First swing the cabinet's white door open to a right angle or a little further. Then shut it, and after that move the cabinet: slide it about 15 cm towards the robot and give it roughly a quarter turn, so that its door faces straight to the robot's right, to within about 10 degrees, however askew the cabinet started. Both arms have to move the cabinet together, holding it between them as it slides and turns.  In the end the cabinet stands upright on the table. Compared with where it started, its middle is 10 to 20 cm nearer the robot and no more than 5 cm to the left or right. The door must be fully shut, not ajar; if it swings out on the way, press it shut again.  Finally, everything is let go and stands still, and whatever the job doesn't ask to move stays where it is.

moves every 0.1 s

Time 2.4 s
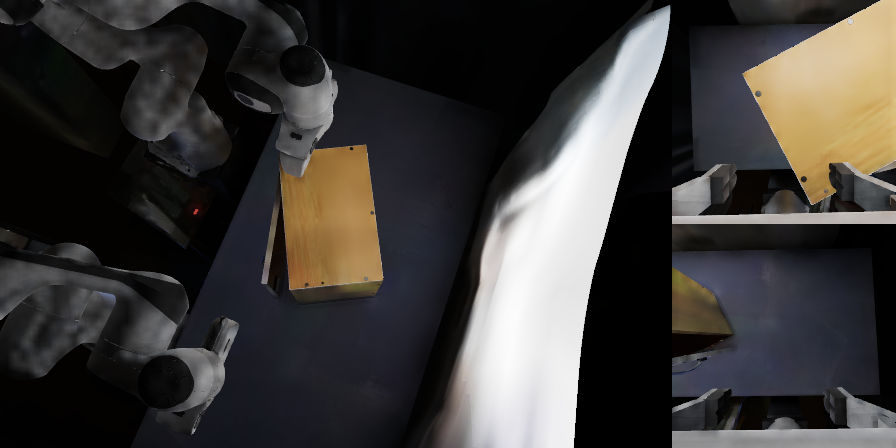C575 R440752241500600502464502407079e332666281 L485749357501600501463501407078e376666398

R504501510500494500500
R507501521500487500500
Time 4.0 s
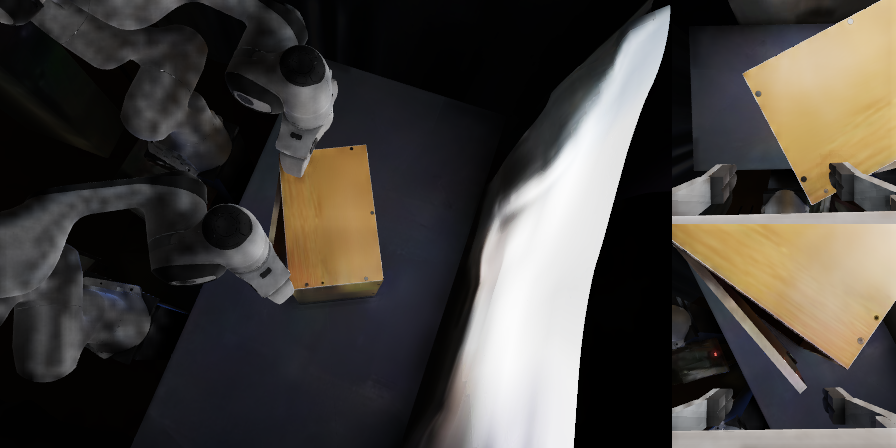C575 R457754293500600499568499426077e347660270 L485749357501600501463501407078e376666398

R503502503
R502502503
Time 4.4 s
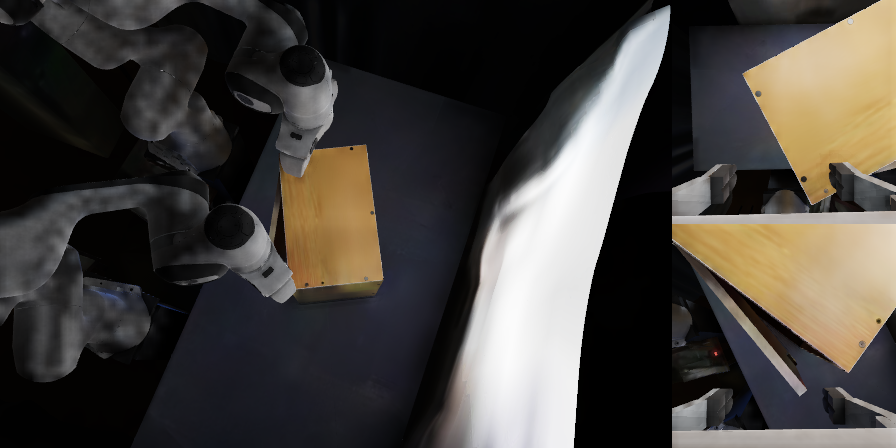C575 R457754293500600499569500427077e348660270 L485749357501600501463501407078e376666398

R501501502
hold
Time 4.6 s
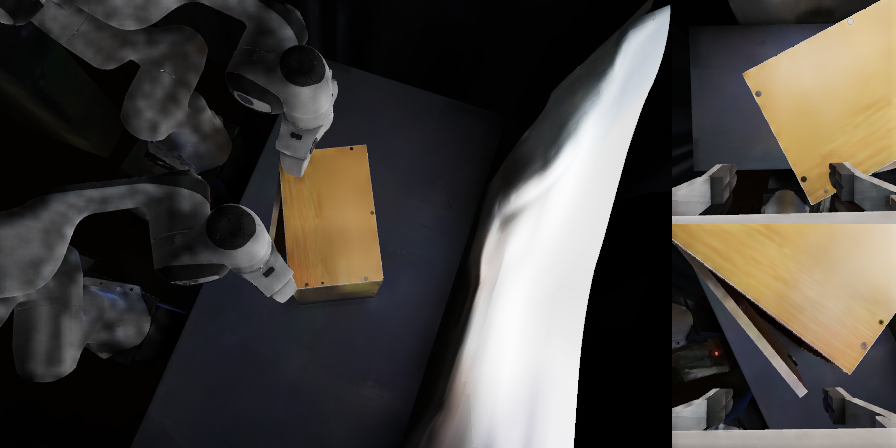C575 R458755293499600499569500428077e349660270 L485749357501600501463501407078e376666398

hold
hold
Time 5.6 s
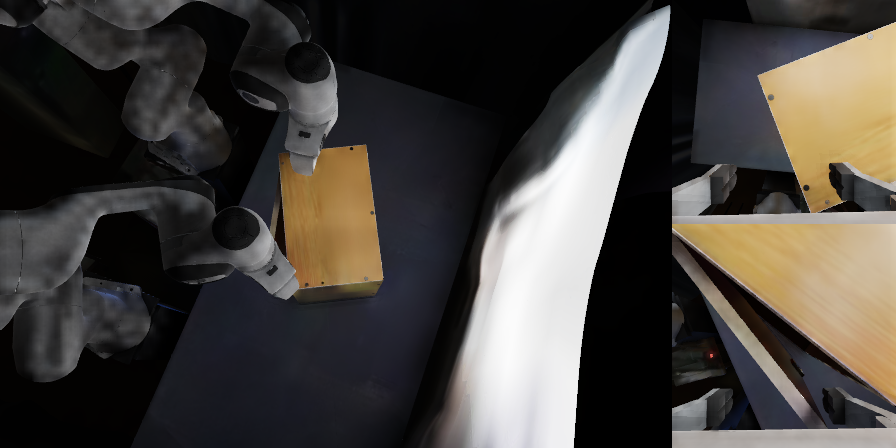C575 R458764296500600500570500429077e355659272 L487750358502600500474501403078e377665397

R493513502500503500500 L524506504500473501500
R489507505500504500500 L526507503499472501500
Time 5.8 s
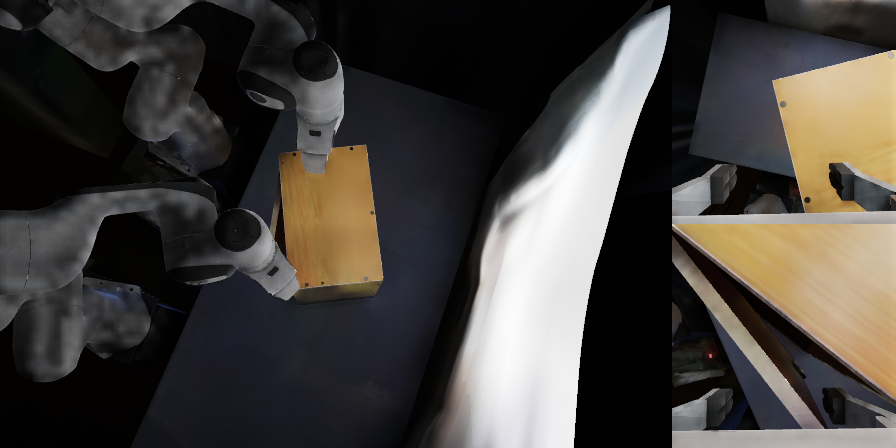C575 R457767296499600500570501429077e356659272 L491750360502600501490501401078e380663394

R479504513500509499500 L527507503499471501500
R471503519500513499500 L527507503499471501500
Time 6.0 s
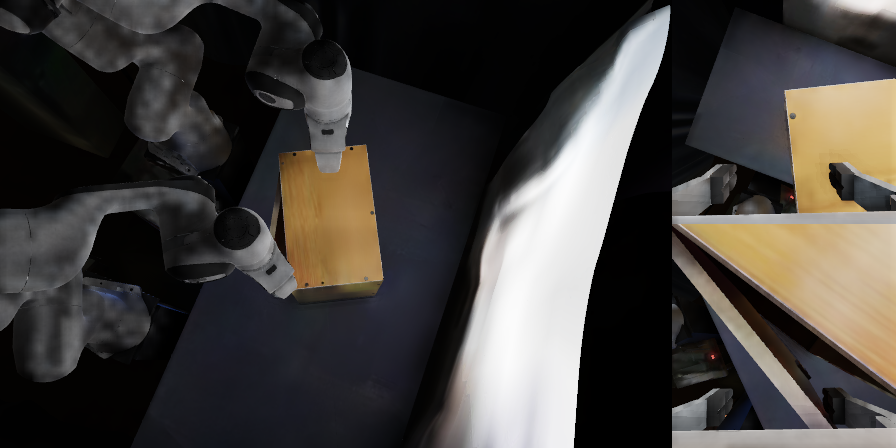C575 R456768298498600501568502427077e356659272 L494751360502600501504501400078e384662392

R461502529499518499500 L526507503499470501500
R455501535499522498500 L526507503499470501500
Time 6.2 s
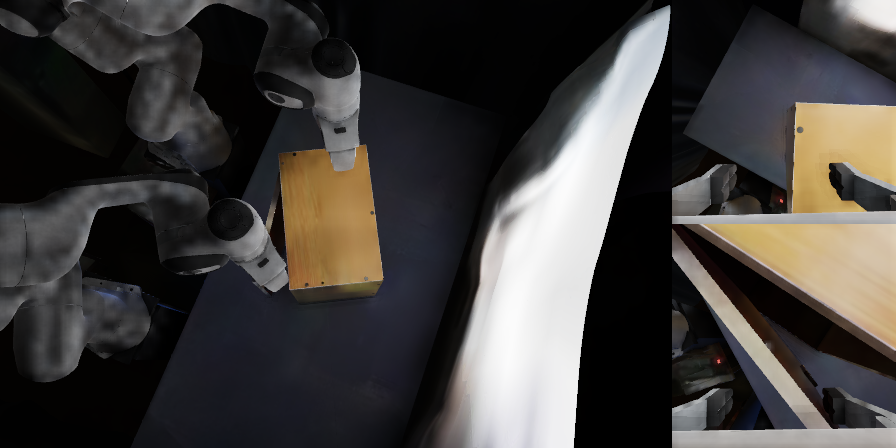C575 R452769303498600501562502422077e354659272 L498751361501600501518500402078e387661390

R454499543498527498500 L526507503499470501500
R455498547498530498500 L527507503499470501500
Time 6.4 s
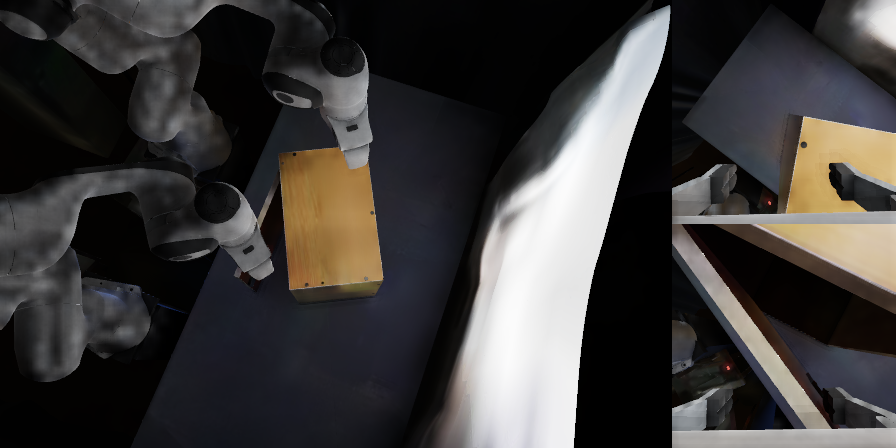C575 R446769311498600501552502415077e350659273 L501752362501600501533500405078e391660388

R464497550498534498500 L527507503499470501500
R471497551498536498500 L527507503499470501500
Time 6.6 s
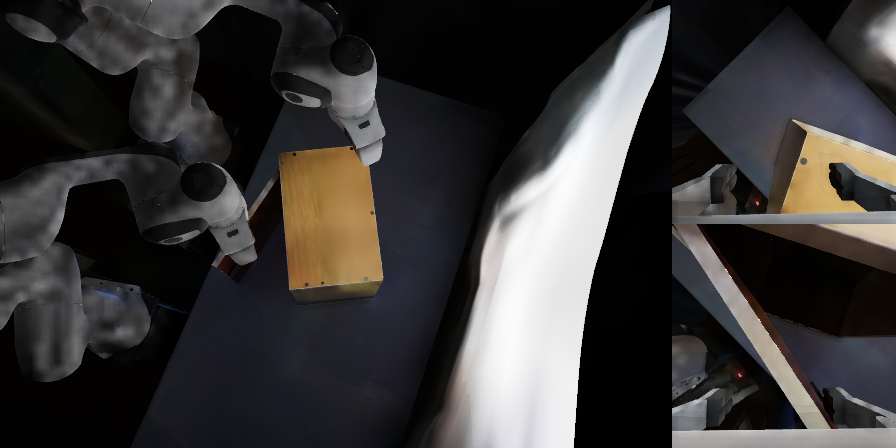C575 R442769317498600501542502409078e348660274 L504753363501600501543500410078e393660387

R482498550498536499500 L526507503499471501500
R491497551499535499500 L526507503499472501500
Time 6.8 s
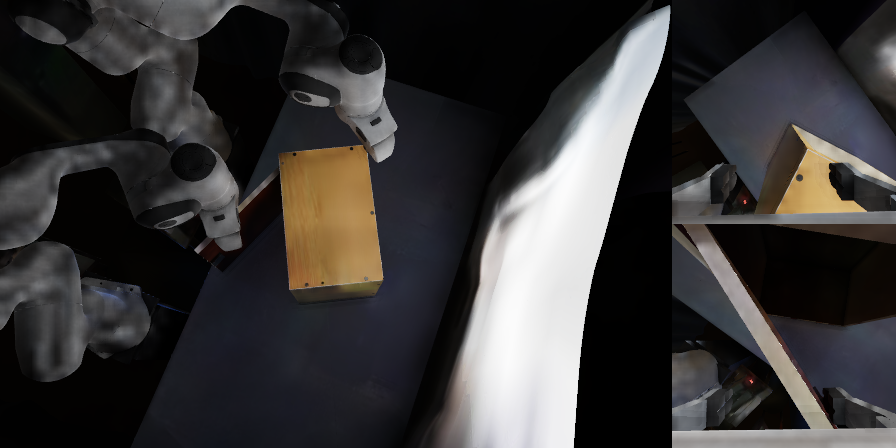C575 R437769327500600500522500403078e347660276 L508753364501600501558500419078e398659385

R500498551499534500500 L523506502499475501500
R507500551500533501500 L521506501499477501500
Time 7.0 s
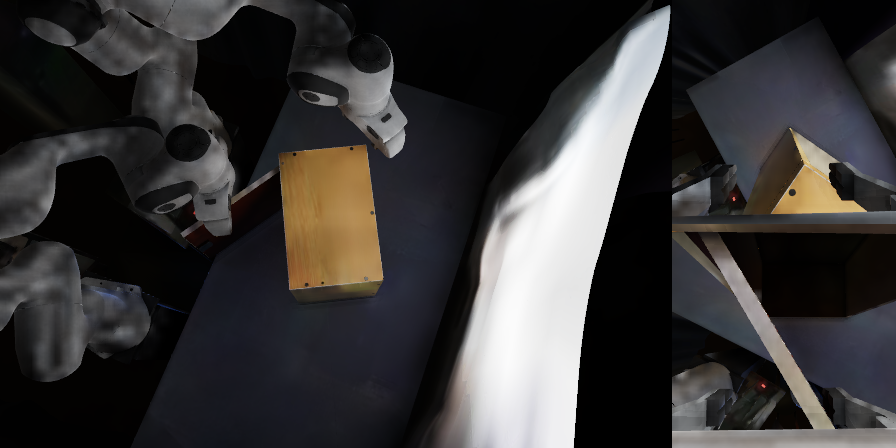C575 R436768335501600500507500400078e348660278 L511754365500600501568500426078e401659384

R512502548500527501500 L517505500499482501500
R515503546500521501500 L514504499499486500500
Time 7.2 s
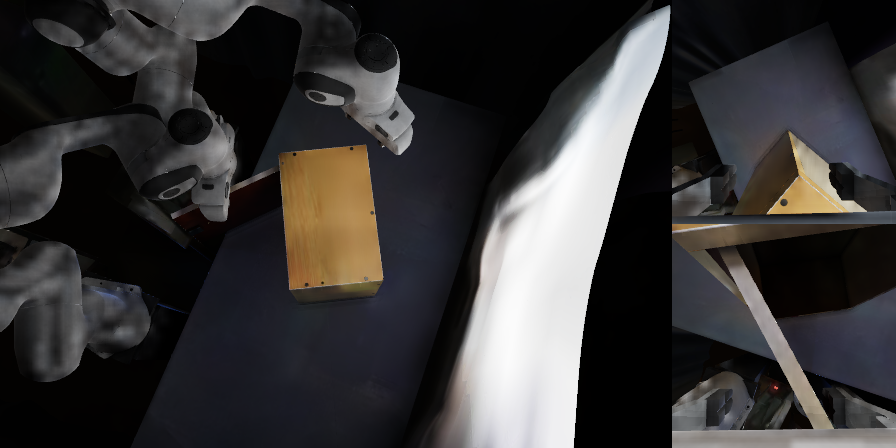C575 R437768342500600501494501400078e352660280 L513754366500600501574501432078e403658384

R516504540499514501500 L509503498499491500500
R517504535498510501500 L506503498499494500500
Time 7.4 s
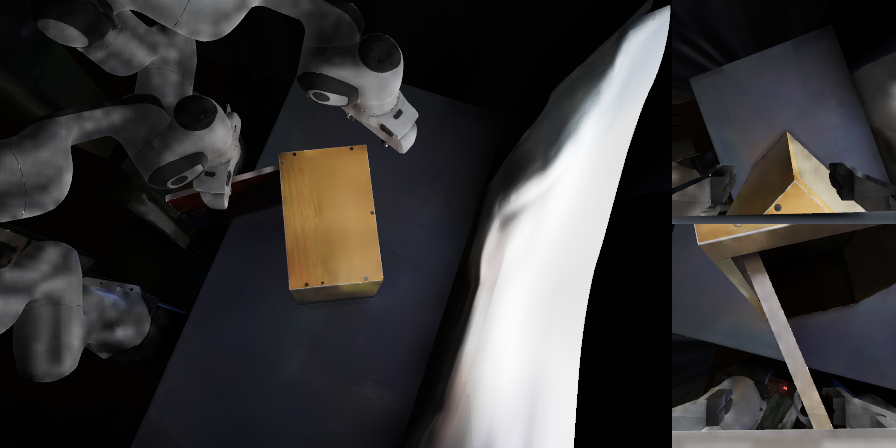C575 R438768348500600501488501401078e358659282 L514755366500600501576501435078e405658384

R516504528498507500500 L503502498499496500500
R515503523498505500500 L502502498
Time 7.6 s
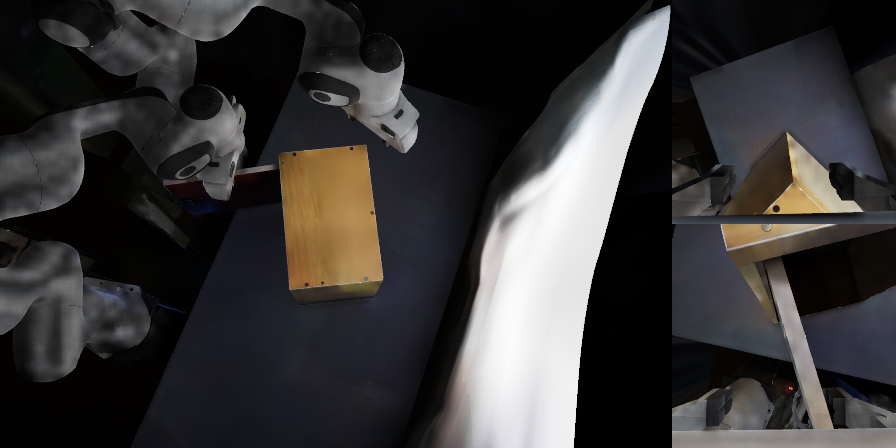C575 R440768353499600501486501401078e362659283 L514755366500600501577501436078e405658384

R512503516498504500500 L502502498
R510502511498503499500 L502502497
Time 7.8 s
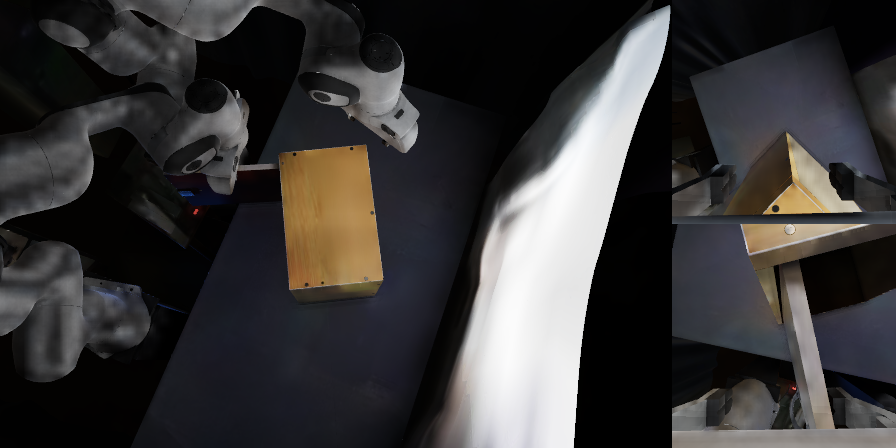C575 R441768355499600502485501401078e365659283 L514755366500600501577500437078e405658384

R508502506498503499500 L502502498
R506501502498502499500 L502501499
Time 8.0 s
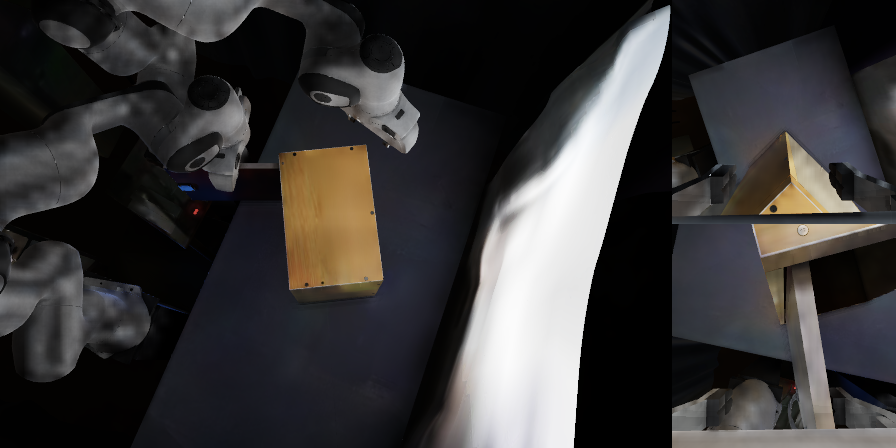C575 R442768357498600502485502401078e368660284 L515755365500600500578500437078e405658383

R505501499498502498500 L501501499
R504501497498502498500
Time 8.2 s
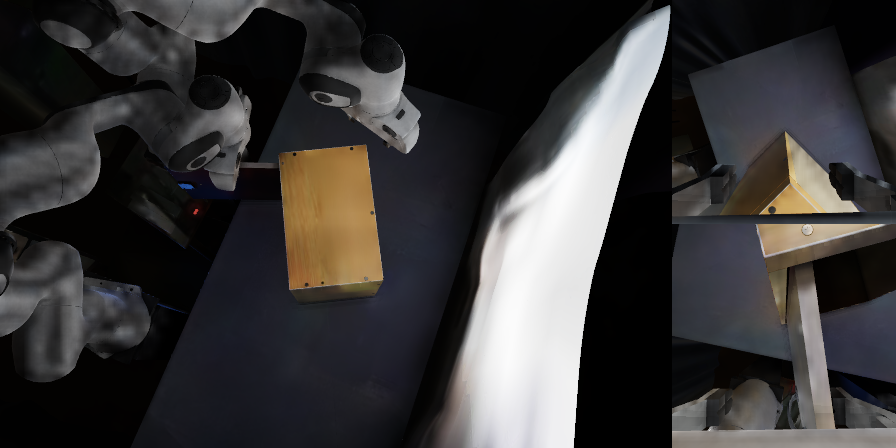C575 R442768357498600502485502401078e368660284 L515755365500600500578500438078e406658383

R504501497497502498500
R504501497497502498500
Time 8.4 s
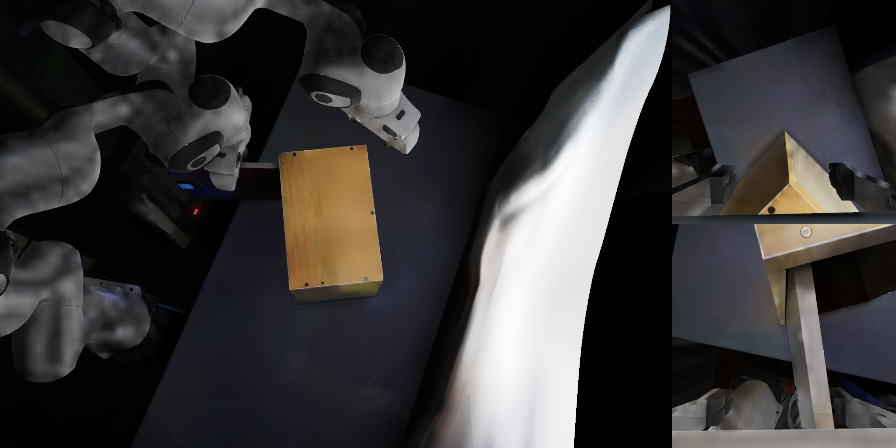C575 R442768357498600502485502401078e368660284 L515755365500600500578500438078e406658383

R504501497498502498500
R502501498
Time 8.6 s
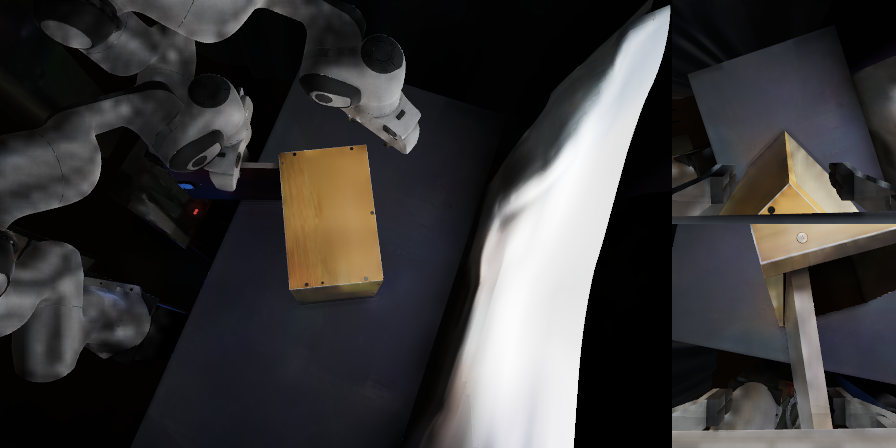C575 R443768357500600500484500401078e368660284 L515755365500600500578500438078e406658383

hold
hold
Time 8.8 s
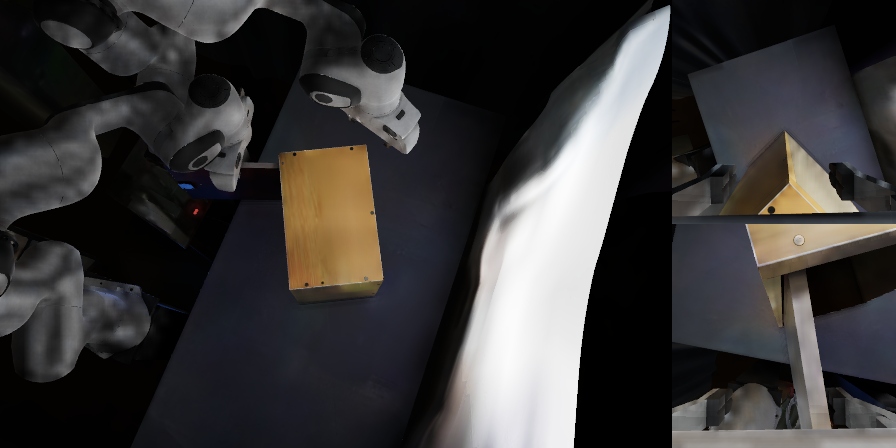C575 R443769357500600500483500401078e369660284 L515755365500600500578500438078e406658383

hold
hold
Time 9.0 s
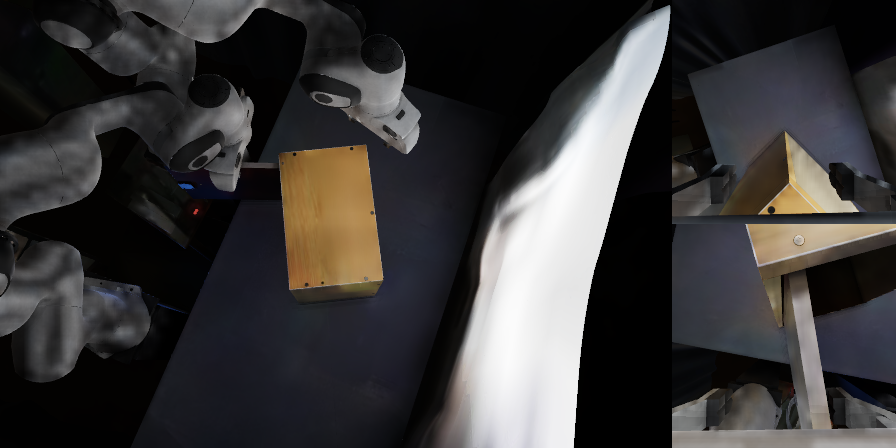C575 R443769356500600500483500401078e369660284 L515755365500600500578500438078e406658383

R499500494
R498500487
R496500477500498500500
R494499467500497500500
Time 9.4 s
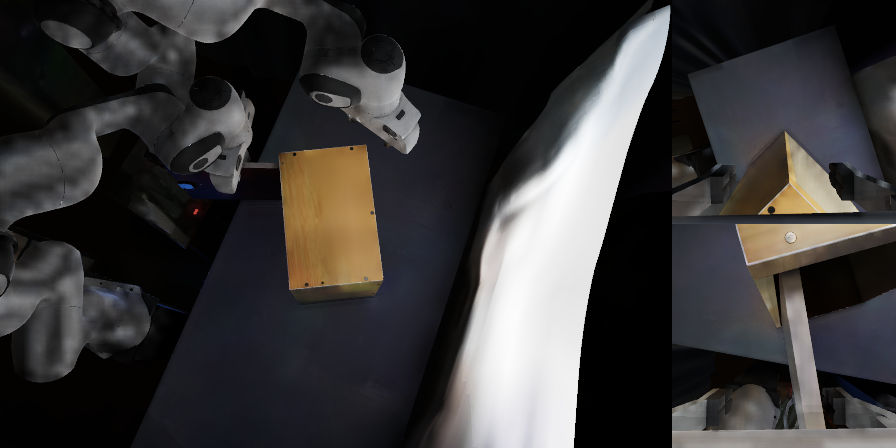C575 R443769354499600499483499401078e368660284 L515755365500600500578500438078e406658383

R491497459501494500500
R488495455501492499500
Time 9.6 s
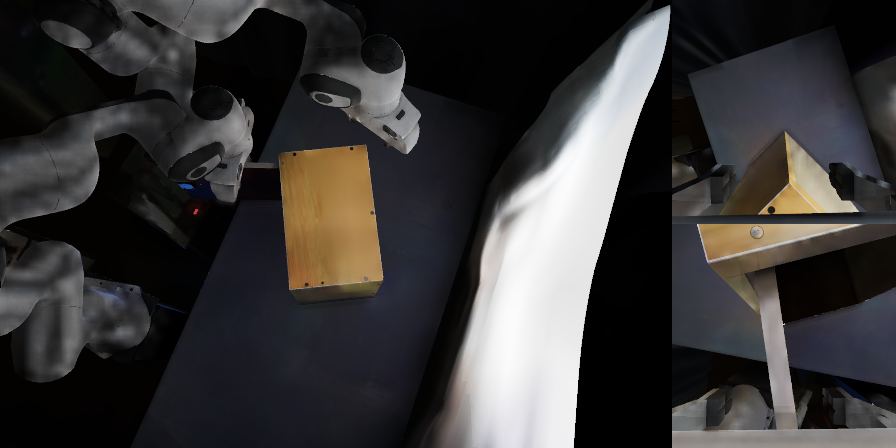C575 R443770350499600499485499401078e365659283 L515755365500600500578500438078e406658383

R484493452501486499500
R479493452501482499500
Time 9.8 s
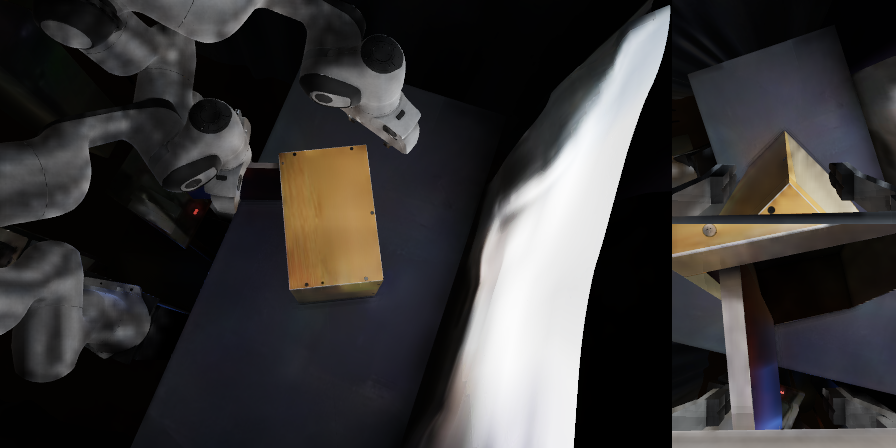C575 R442770343499600499491499400078e361659282 L515755365500600500578500438078e406658383

R476492450501475499500
R474492449502470499500
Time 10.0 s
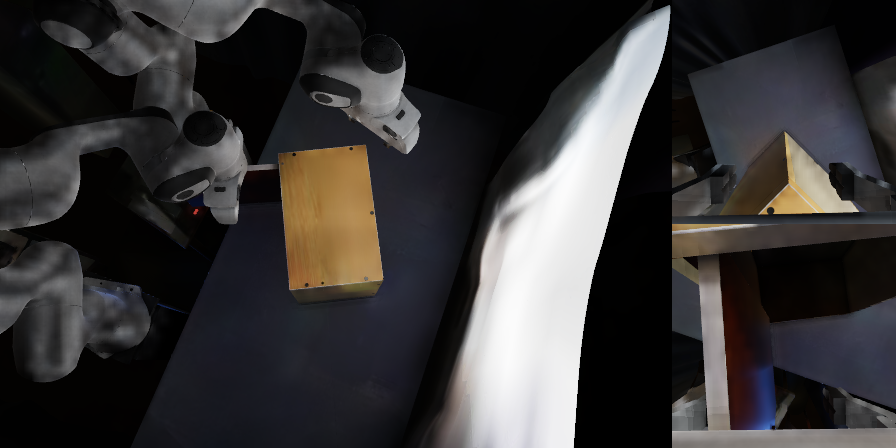C575 R441770337499600499502499400078e356659280 L515755365500600500578500438078e406658383

R476493443502467499500
R478493440502466500500
